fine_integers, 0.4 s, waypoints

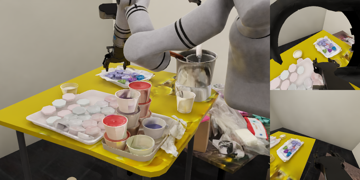R 528 -429 154, 78 29 -55, 36 -93 2, 62. L 494 28 118, 46 -36 -81, -61 -79 0, 62. Camera -139 820 462, 52 -75 -40, -82 -57 0
52835,-42862,15388,-25923,-5054,-13958,6200,49353,2813,11751,26649,-9126,8586,6200

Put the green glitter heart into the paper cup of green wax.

52835,-42862,15388,-25923,-5054,-13958,6200,49700,-230,10464,26640,-9134,8614,6200
